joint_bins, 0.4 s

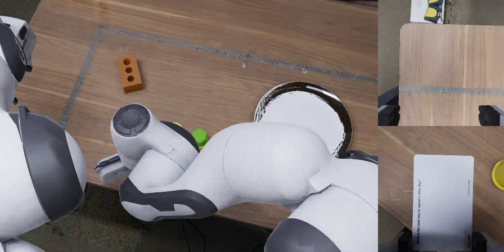R joints 30 37 25 -114 -25 147 78, 350 246 72, 0 2 -100, 60 -80 -2, 54. L joints 0 10 34 -130 -9 138 -4, 439 552 204, 0 0 -100, 100 0 0, 77. Camera 76 66 1042, 38 9 -92, 24 -97 0

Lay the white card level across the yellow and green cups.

103 130 137 128 120 126 61 170 128 128 128 128 128 128 128 255
